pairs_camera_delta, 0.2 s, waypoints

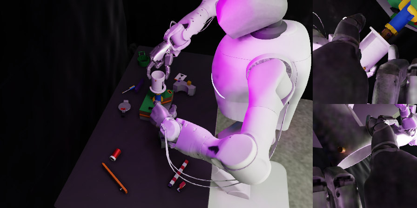R 10 -132 1189, -2 95 30, 100 3 -3, 64, tips -58 -56 203, -55 -134 202, -28 -77 98, -6 -78 91, 12 -85 82. L 46 10 1143, 27 -21 94, -95 -17 24, 54, tips -53 66 198, -52 129 199, -26 79 99, -6 81 93, 13 87 83. Camera 994, 0 -69 -72

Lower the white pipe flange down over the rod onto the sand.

R: position x=+0 y=+9 z=+10 rotation rx=-0.1 ry=+0.0 rz=+0.0 grip=-42 | L: position x=+0 y=+0 z=+0 rotation rx=+0.0 ry=+0.0 rz=+0.0 grip=+2 thumb thumb_x=+0 thumb_y=+1 thumb_z=+0 index index_x=+0 index_y=+0 index_z=+0
